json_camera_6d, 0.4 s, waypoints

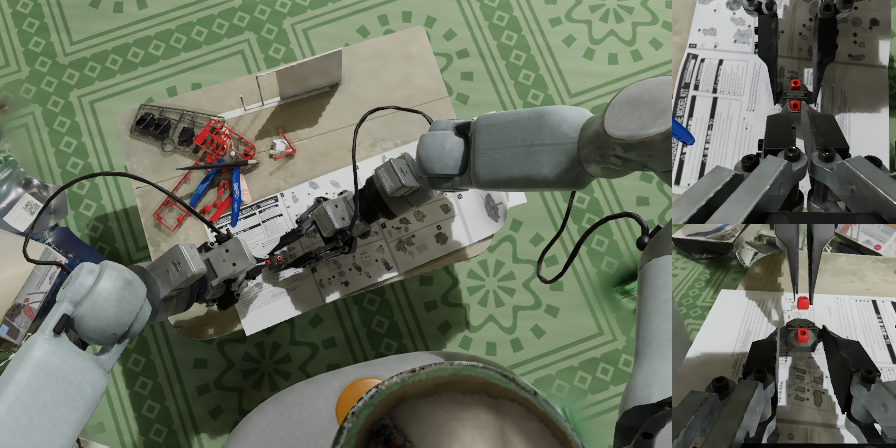R -85 53 1224, -82 50 28, -46 -87 19, 26. L -103 56 1201, 54 -12 83, 46 87 -18, 6. Camera 1237, 0 -21 -98
{"right": {"position": [-0.085, 0.053, 1.224], "rotation": [-0.333, -0.028, -0.942, -0.460, -0.868, 0.188], "gripper": 0.026}, "left": {"position": [-0.103, 0.056, 1.201], "rotation": [0.699, -0.485, -0.526, 0.465, 0.866, -0.183], "gripper": 0.006}}

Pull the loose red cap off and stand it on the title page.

{"right": {"position": [-0.084, 0.053, 1.230], "rotation": [-0.335, -0.026, -0.942, -0.460, -0.868, 0.188], "gripper": 0.014}, "left": {"position": [-0.122, 0.063, 1.200], "rotation": [0.739, -0.496, -0.456, 0.464, 0.865, -0.190], "gripper": 0.000}}
